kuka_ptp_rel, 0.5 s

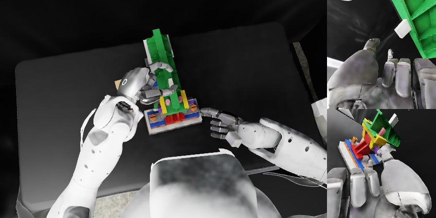R joints 36 -65 24 112 19 -24 -16, 376 -112 168, 43 90 -2, 5 0 100, 32, tips -45 -75 196, -41 -116 196, -23 -78 94, -2 -80 88, 17 -86 79. L joints 28 -28 61 111 -96 12 -24, 458 -8 331, 11 -86 -50, 99 12 0, 41, tips -56 71 192, -54 123 193, -27 82 91, -7 83 86, 12 89 76. Camera 188 52 1101, 23 -3 -97, -13 -99 0

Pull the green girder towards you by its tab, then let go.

R: GRIP(33.5)
L: PTP_REL {A1 0.05, A2 0.01, A3 0.03, A4 0.01, A5 0.03, A6 0.03, A7 -0.02}
L: GRIP(43.4)
